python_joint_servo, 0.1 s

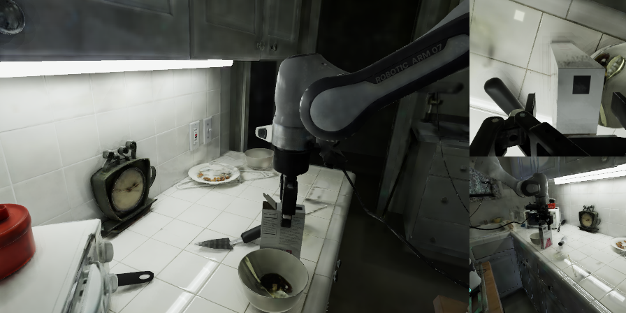R joints 2 -2 -5 -125 -1 125 -21, 527 -28 144, 0 0 -100, -33 95 0, 80. Camera 382 536 492, 42 -84 -34, -89 -45 2
arm.servo_j([0.027, -0.032, -0.079, -2.188, -0.009, 2.177, -0.363])
arm.gripper.move(0.080)

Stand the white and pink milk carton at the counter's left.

arm.servo_j([0.026, -0.036, -0.079, -2.193, -0.012, 2.174, -0.363])
arm.gripper.move(0.081)
